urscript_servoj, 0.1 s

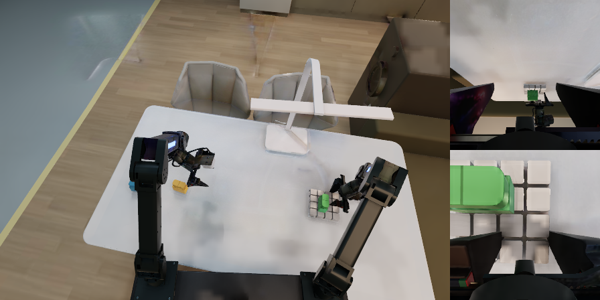R joints -31 152 98 -42 -20 66, 383 -409 22, 4 36 -93, 99 -13 -1, 56. L joints -3 131 85 -50 42 101, 380 133 173, -12 -67 -73, 99 -16 -1, 83. Camera -121 33 1109, 56 4 -83, 6 -100 0
servoj([-0.5323, 2.6609, 1.7181, -0.7288, -0.3441, 1.1460]) # right
rq_move(86) # right
servoj([-0.0566, 2.2925, 1.4857, -0.8764, 0.7323, 1.7587]) # left
rq_move(2) # left

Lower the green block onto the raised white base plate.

rq_move(45) # right
rq_move(0) # left
